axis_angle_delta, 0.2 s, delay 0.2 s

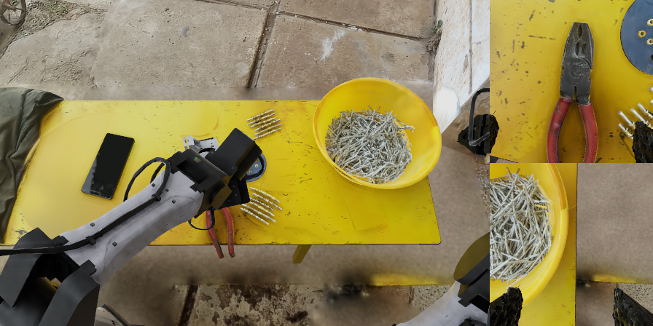R 400 -400 171, 40 22 -89, 8 -98 -21, 62. L 288 90 78, 32 10 -94, 30 -95 -1, 90. Camera 1 1 854, 42 3 -91, 8 -100 0

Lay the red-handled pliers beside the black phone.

right position: 0.0 0.0 0.0; gripper: 6.2
left position: 0.1 0.0 -0.2; rotation: 0.66 -0.26 -0.71 0.3; gripper: 8.7
